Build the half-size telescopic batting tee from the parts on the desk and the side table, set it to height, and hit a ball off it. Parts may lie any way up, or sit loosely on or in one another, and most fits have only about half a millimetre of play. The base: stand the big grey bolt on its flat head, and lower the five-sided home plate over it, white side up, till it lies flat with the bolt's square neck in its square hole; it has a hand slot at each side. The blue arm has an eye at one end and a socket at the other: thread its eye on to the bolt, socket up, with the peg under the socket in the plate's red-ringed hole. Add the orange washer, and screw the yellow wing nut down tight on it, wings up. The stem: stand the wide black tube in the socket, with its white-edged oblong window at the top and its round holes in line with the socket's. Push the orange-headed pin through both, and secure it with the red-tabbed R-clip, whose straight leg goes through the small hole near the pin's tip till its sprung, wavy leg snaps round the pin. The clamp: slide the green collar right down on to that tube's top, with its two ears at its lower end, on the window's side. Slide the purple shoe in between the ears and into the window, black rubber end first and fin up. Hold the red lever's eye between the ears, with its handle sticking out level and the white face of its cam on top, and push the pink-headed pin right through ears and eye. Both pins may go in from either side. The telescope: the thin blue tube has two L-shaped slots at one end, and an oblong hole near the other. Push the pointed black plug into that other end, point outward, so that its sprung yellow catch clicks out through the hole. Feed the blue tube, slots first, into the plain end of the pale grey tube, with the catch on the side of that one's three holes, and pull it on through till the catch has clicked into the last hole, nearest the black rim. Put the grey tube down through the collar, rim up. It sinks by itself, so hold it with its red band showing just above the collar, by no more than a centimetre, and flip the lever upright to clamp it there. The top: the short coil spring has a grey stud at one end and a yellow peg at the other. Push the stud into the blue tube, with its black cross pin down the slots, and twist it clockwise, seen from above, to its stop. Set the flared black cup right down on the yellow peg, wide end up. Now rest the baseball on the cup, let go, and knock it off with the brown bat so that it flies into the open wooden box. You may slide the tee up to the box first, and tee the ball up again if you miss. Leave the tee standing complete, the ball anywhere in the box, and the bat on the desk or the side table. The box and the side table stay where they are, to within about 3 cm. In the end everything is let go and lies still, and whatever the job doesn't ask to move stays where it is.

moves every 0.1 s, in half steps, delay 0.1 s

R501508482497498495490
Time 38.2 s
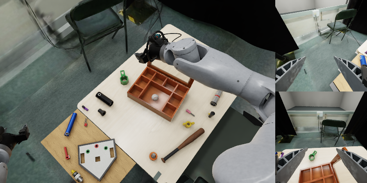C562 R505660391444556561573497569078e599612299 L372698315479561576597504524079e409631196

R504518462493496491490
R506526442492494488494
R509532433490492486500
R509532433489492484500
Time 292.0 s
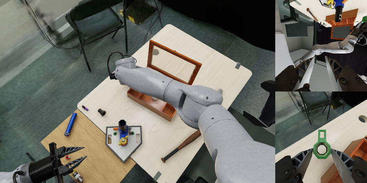C562 R484709388489587549597500522044e549632309 L459659282592496538462505592029e408627188

hold
hold
hold
R498492486499496506490 L500502498496496497540
R495484471498492514490 L502502498495492493540
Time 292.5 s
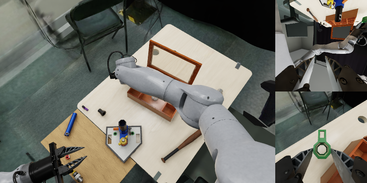C562 R483708388488587549597501523044e551632309 L458659282592496539462505592035e408627188

R498478451498490522490 L505506493493488491527
R498474439498488526490 L506506491492486488508
R503484450499490518490 L504506490491490492500
R504482452499490518490 L503504492495492495500
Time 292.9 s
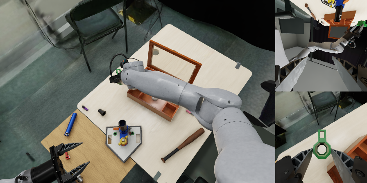C562 R481703378471584546594516530044e564633307 L459660282588492547454512588068e409626184

R496474440498488526490 L501502494495492493500
R501478447498490522490 L503504494495494495500
R505482448499490520490 L503504496
R498474439498488524490
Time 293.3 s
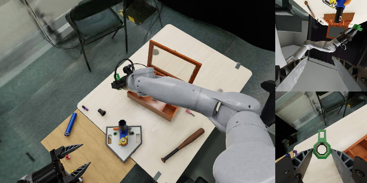C562 R479698368454578542587531537044e576632303 L459660281586491551451516586068e409625182

R501480447499490520490
R501480445499490520490
R496474438498488526490
R499480445497488520490
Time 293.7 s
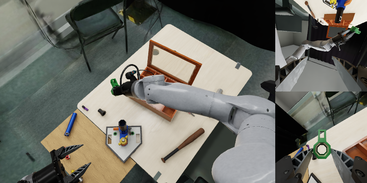C562 R477692356438569537577546544044e586629299 L459660281585491551451516585068e409625182

R503484446497490520490
R496474440498488526490
R499482445499490520490
R501480447499490520490
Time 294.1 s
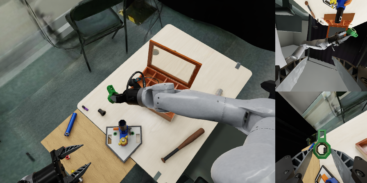C562 R476687345424558530564559549044e593626295 L459660281585491551451516585068e409625182

R496472438498486526490
R499482447499488520490
R499482447499490520490
R495474436498488524490
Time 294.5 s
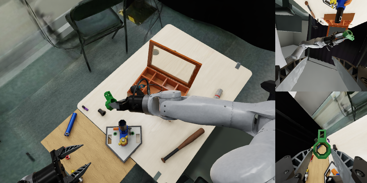C562 R474681334413544523549569553044e598624292 L459660281585491551451516585068e409625182

R498482443497490520490
R498482443497490520490
R495474436498486526490
R495480444496488522490
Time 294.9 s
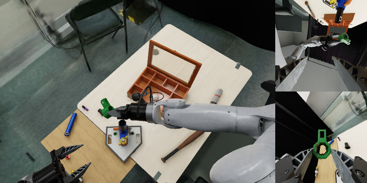C562 R473675322405528515532577556044e600623290 L459660281585491551451516585068e409625182

R497482447497490520490
R492474438498488524490
R493482444498490522490
R493480444496490522490
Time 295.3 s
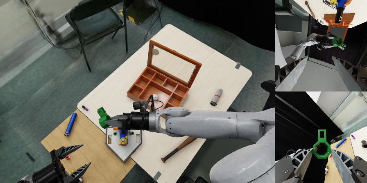C562 R472670311401512506514581557044e601624288 L459660281585491551451516585068e409625182

R492474438496488526490
R493478444498488522490
R494484454499490518490
R495484461497492516490
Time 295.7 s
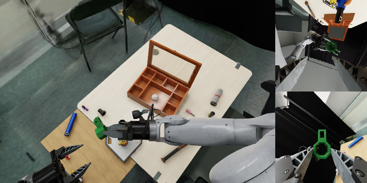C562 R470664300400496498496582557044e600628286 L459660281585491551451516585068e409625182

R496486463498494514490
R497488469498494512490e495518483
R496492475498496510490e494518485
R498496487499498506490
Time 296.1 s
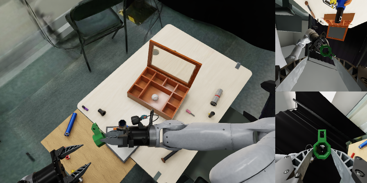C562 R470661293401487493485582555044e599631284 L459660281585491551451516585068e409625182

R500498490499498504490
R498496487499498506490
R496494485499498506490
R498496486499498506490
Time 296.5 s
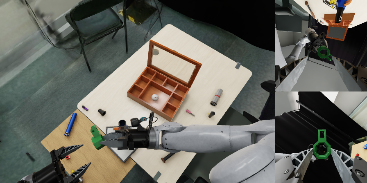C562 R469660291402483492481582555044e598632283 L459660281585491551451516585068e409625182

R498494486499496506490
R498498487
R499500492
hold
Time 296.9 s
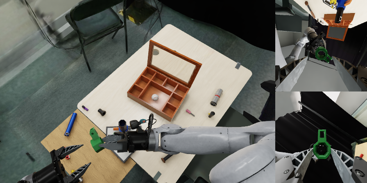C562 R469659289403480490478581554044e597633282 L459660281585491551451516585068e409625182

hold
hold
L509500508500500498485
L519500518500500498485
L527500523500500498491
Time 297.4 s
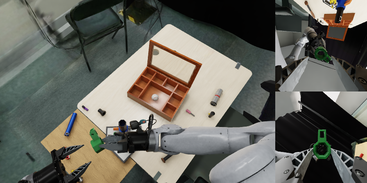C562 R469659288403480490478581554044e598633282 L460660282585491551450516585059e409625182

L527496521
L520496514
L517496509
L515498509
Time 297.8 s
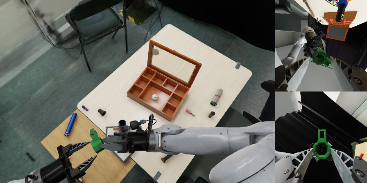C562 R469659288403480490478581554044e598633282 L464660285585490552450516585055e410628184

L517496509
L515496509
L515496509
L515498509
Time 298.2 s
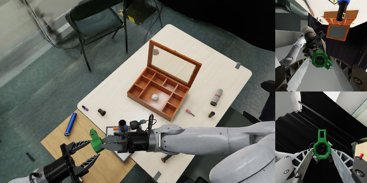C562 R469659288403480490478581554044e598633282 L467660287585490552450516585055e411629184

L509498506
L506498503
hold
hold
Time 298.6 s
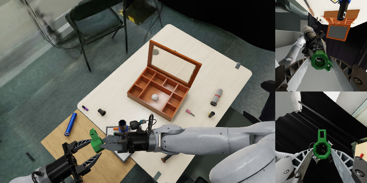C562 R469659288403480490478581554044e598633282 L468660287585490551450516585055e411630185

hold
L502498502500500500460
L500498502500500500460
L500500500500500500460
L500500500500500500460
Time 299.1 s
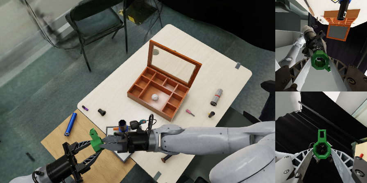C562 R469659288403480490478581554044e598633282 L468660287585490551450516585043e411630185

L500500500500500500460
hold
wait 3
R500498500500500502514
R500498500500500502510
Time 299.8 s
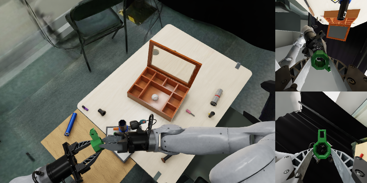C562 R469659288403480490478581554044e597633282 L469660287585490551450516585043e411630185

R500500500500500500508
R500504502
R499502504
R499502504
R499502504
R499502504
R501502504
hold
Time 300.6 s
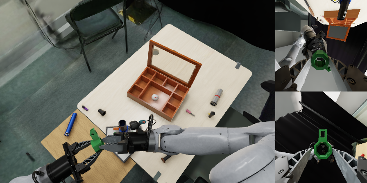C562 R469659288403479490477581554053e598633282 L469660287585490551450516585043e411630185

R513504504
R526506504
R534510506
R534512506
R529510507
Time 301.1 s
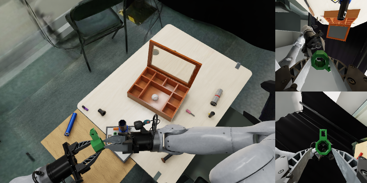C562 R474659288403479489476581554053e600631282 L469660287585490551450516585043e411630185

R525508506
R515506505
R511506504
R513504504
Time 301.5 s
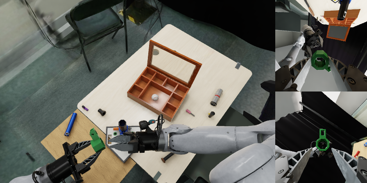C562 R477661289403479489477581554053e601629282 L469660287585490551450516585043e411630185

R517506505
R517506505
R515506505
R510504504
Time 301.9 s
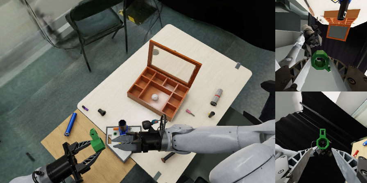C562 R480661289403479489477581554053e602628282 L469660287585490551450516585043e411630185

R506504503
R501502504
R501502504
hold
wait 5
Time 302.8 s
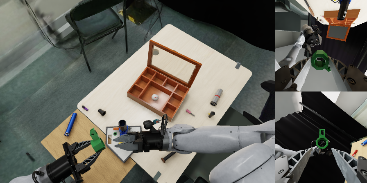C562 R481662289403480490477581554053e603627282 L469660287585490551450516585043e411629185

R503518507503502494500 L502500511494496501490
R504534513506502487500 L505500519487492502490
R512554522510504477500 L509498528481488505490
R517562529515504472500 L512498535477484506490
R515546521512502480500 L512496522485490504490
